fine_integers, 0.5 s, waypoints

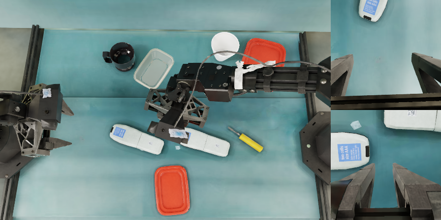R 50 -4 73, -22 14 -97, 28 96 7, 20. L 10 240 157, 2 -46 -89, -100 -4 0, 66. Camera -144 7 835, 29 1 -96, 2 -100 0
4959,-414,7323,-3942,-28743,-1556,1973,984,24046,15670,19964,-19112,4858,6612

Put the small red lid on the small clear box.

-12909,-3896,6418,1186,-29086,395,2100,988,24061,15684,19963,-19112,4856,6650
